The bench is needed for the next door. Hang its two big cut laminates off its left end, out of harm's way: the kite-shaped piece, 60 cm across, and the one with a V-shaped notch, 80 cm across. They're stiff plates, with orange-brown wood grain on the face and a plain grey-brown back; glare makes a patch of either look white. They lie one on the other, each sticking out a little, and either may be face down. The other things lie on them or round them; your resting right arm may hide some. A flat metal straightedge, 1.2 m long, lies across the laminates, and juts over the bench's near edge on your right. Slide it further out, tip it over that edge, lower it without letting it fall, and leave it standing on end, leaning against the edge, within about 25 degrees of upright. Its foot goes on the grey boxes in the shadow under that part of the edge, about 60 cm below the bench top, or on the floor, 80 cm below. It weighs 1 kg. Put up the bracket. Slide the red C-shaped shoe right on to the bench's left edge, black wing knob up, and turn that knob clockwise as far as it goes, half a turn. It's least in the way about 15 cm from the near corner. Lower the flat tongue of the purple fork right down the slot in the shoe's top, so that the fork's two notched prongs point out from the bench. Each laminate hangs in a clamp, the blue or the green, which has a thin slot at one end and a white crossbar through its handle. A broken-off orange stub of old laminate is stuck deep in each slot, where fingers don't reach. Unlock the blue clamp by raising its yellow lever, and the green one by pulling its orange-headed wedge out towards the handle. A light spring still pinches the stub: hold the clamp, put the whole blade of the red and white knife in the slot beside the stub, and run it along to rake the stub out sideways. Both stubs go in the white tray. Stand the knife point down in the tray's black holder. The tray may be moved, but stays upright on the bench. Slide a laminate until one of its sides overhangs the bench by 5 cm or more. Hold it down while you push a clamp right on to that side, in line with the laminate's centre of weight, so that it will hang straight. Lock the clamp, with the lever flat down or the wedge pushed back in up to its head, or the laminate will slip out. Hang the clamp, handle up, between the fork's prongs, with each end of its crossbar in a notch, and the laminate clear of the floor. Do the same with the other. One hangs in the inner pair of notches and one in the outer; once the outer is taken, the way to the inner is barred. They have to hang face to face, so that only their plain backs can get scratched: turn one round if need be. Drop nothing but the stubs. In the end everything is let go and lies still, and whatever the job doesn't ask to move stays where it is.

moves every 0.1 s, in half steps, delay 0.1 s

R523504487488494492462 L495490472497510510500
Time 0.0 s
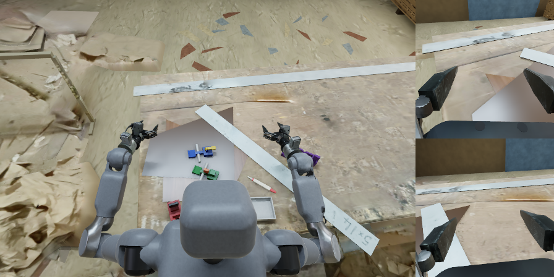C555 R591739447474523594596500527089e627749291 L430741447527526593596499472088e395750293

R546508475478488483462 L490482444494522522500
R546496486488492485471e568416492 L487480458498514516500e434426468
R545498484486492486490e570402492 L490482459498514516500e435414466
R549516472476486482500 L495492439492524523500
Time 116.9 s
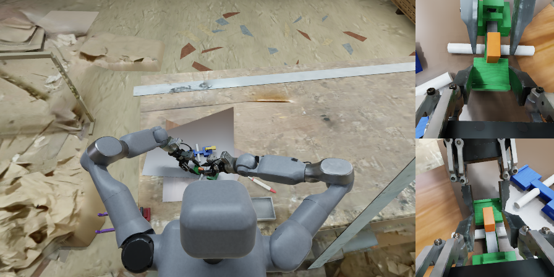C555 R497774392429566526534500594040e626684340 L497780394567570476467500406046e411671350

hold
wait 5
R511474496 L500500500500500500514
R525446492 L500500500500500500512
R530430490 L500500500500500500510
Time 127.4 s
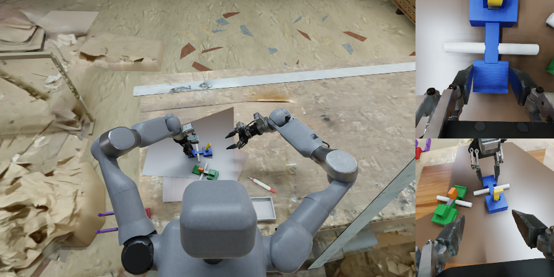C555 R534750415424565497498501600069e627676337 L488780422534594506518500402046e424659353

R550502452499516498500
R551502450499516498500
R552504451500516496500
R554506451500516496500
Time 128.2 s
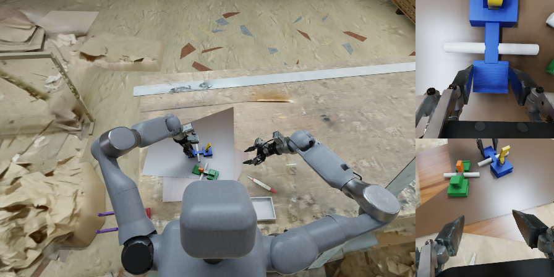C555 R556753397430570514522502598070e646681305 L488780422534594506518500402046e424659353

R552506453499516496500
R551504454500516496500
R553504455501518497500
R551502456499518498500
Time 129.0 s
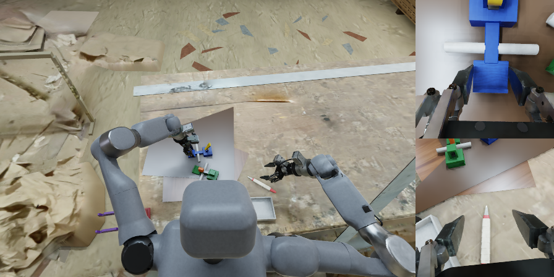C555 R578756378440574529544501590070e651694272 L488780422534594506518500402046e424659353

R522498480500508500500e495500461
R525504477499508496500
R527506476499508498500
R519502482500506500500
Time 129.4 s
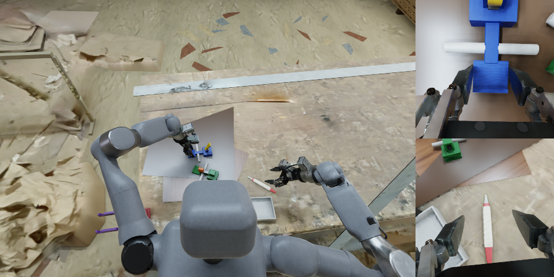C555 R583757375442575532549500587070e649697263 L488780422534594506518500402046e424659353

R517502484
R515500488499504498500
R513500490
R511500489500504500500e497488482
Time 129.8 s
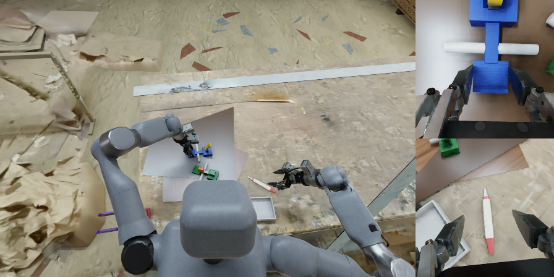C555 R586757372444576534552500586070e648697258 L488780422534594506518500402046e424659353

R511502489e496486480
R511504489499504498500
R506502493
hold
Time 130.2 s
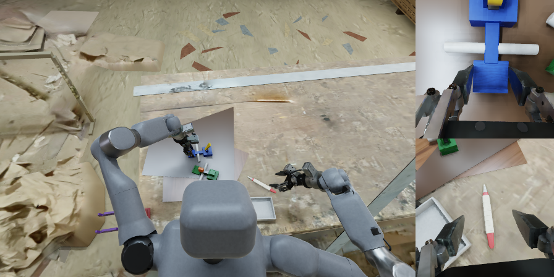C555 R587757371445576535554500584070e648696256 L488780422534594506518500402046e424659353

hold
hold
R495528504500500500472
R487556510500500500472
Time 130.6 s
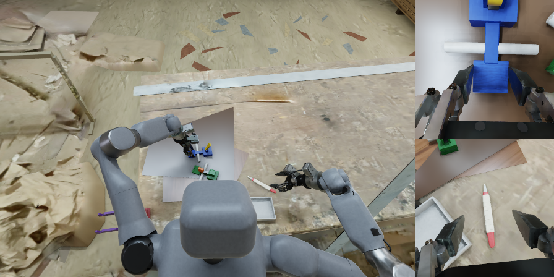C555 R588759372446576536554499584063e648696256 L488780422534594506518500402046e424659353

R479574506498498501480
R486550501498498501494
R487544501
R488544507e507480527
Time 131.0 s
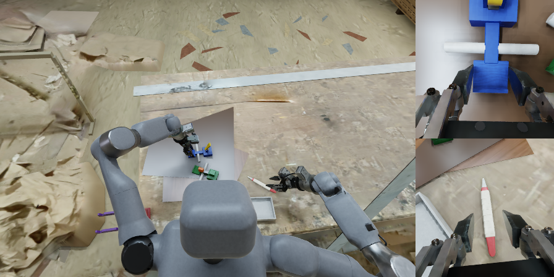C555 R585770373446576536554499584042e649694260 L488780422534594506518500402046e424659353

R488548503e507480529
R491542499
R492532501
R492526501
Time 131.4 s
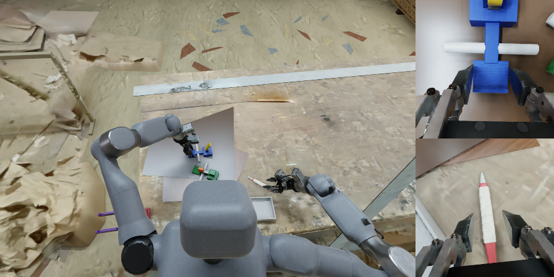C555 R583777374446576535554499584042e650692265 L488780422534594506518500402046e424659353

R494520500
R496518500
R496516501
R496516501
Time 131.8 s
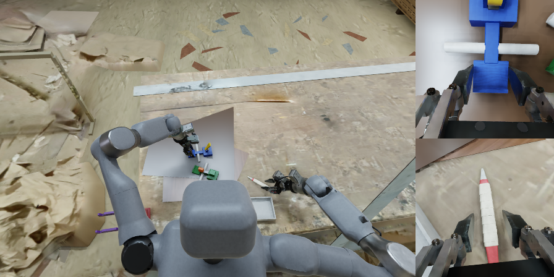C555 R582781375445576535554499584042e650691267 L488780422534594506518500402046e424659353

R496514501
R496512500
R497506499
hold
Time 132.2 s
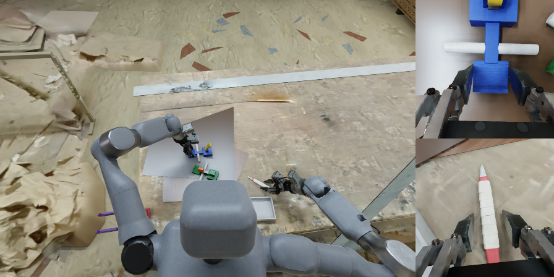C555 R581783375445576535553499584042e650691268 L488780422534594506518500402046e424659353

hold
hold
R500500500498500501460
R500500500498500501460
R500500500500500500469
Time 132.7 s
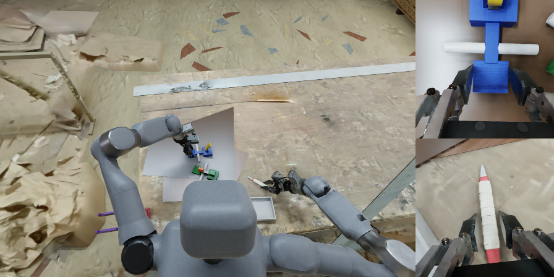C555 R581783375445576535553500584020e650691268 L488780422534594506518500402046e424658353

R500500500500500500481
R500500500500500500481
R500500500500500500481
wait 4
R503454497 L500456500
R509408494 L500412500
R514382499 L510392503
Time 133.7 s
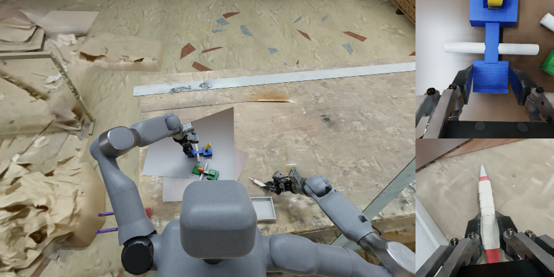C555 R582776373445577533553502585020e650692265 L487773421534594506518499402046e424655351

R519384493 L517400495501502497490
R527414476503498497490 L529434476501508497490
R533440463502496495490e486490449 L537458468501510497490
R530460462500498496490e487482456 L537476464499510498490
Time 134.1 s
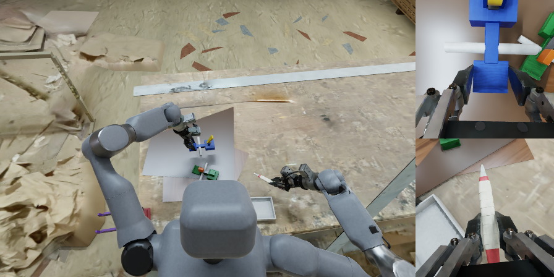C555 R587758367446577533552500586020e647694255 L492758418535593505514500401046e423647347

R530474451498496494490 L545486461499512498490
R534482444497494493490 L551494456499512498490
R539480441499496492490 L557498449499514498490
R524486463 L536498466499510498490
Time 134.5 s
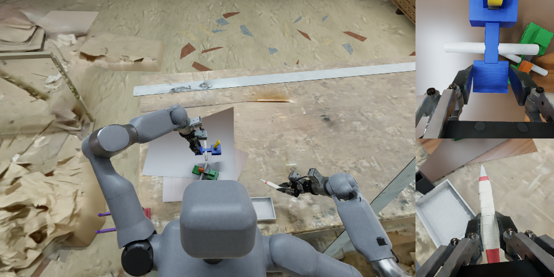C555 R594754356448580529549500587020e644691245 L502757410536593502506499400046e425645346

R524486463499498496490e483472464 L536496466499510498490
R531486447496494495490e479460459 L545498461501512497490e514488499
R540484439497496493490 L557498449500514496490
R529490460 L536498466499510498490
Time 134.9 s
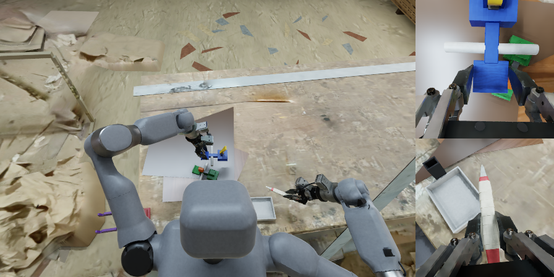C555 R599752346450583526546500589020e640687237 L510757402538592499499499400046e427643346

R526488462499498496490 L536498466499510498490
R531486447496494495490e473456464 L546496460501512497490
R539482441497496493490e465442456 L557496449499514498490
R531490458497500493490 L538498466499508498490
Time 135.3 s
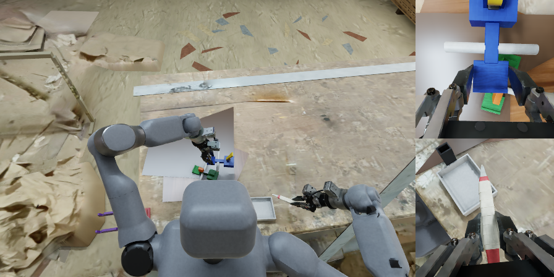C555 R605749337452584523543500590020e636682230 L518757394539592496491499400046e430643347

R513496484 L537498468501508497490e504506505
Re496470501 L546498458501512497490
Re496462506 L558498447499516496490
L557500447499516496490
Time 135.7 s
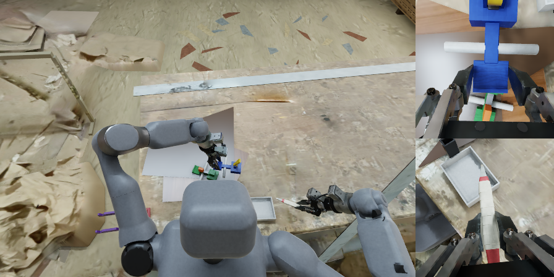C555 R606748335453585523544499590020e633677227 L527756387539592493484499401046e433642348

L557498449499514496490
L557498447499514498490
Re496470506 L557498447499514498490e517516517
Re496464506 L557500447499514496490e516520517
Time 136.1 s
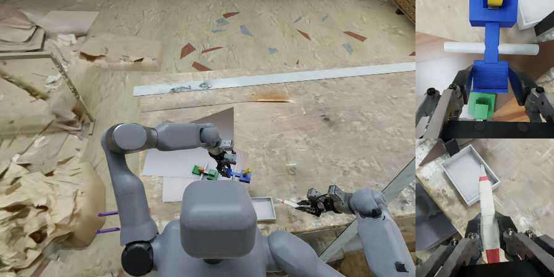C555 R606748335453585524544499590020e632673228 L538756377540591489474499403046e439643350

R502502495 L558500447500514496490
L557498447501516497490
L556498446499516496490
Re499478507 L555498450499514496490e526522518
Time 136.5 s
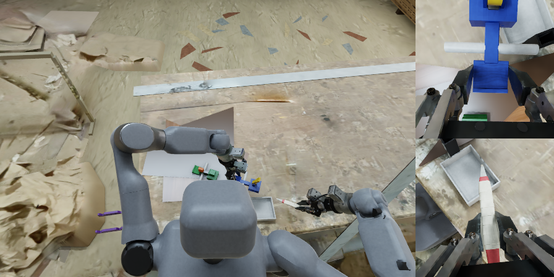C555 R606748335453585523544500590020e632669228 L549756367540590484464500407046e445646353

Re497472508 L548512457499512498490e523530521
L542520466499510496490
L532520477499506498490
L518520491
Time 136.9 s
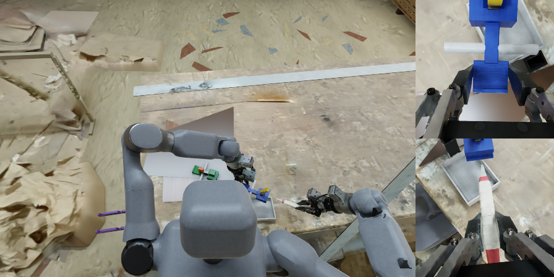C555 R606748335453585523544500590020e631666229 L557760359540590481458499409046e449650356

Re499482507 L508522499e497530514
Re499478507 L501522502e491534514
L504516500
L504512500
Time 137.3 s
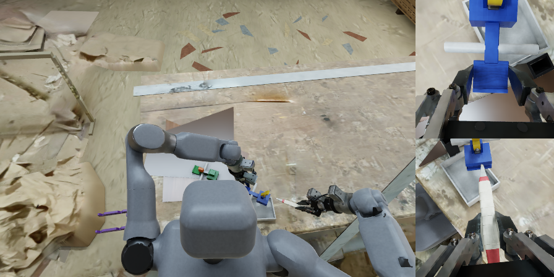C555 R606748335453585523544499590020e631664229 L558764358540590481458499409046e450654358

L503512503
L501514502
Re499484507 L501516502e493524509
Re499480509 L501512502e490522508
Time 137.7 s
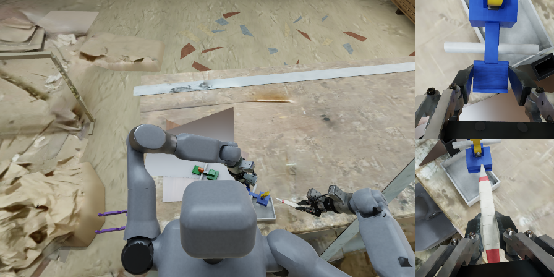C555 R606748335453585524544499590020e630663230 L558767358539590481457500410046e450657359

hold
L504496505
L502496506
L501496504
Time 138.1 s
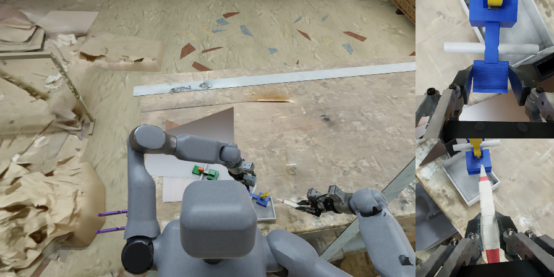C555 R606748335453585523544499590020e630661231 L558768358540590481458499409046e450659360

L501498504
L501498504
L501498504
L501498502
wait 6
R497522510
R494540517
R493544514496498501490
R494526507
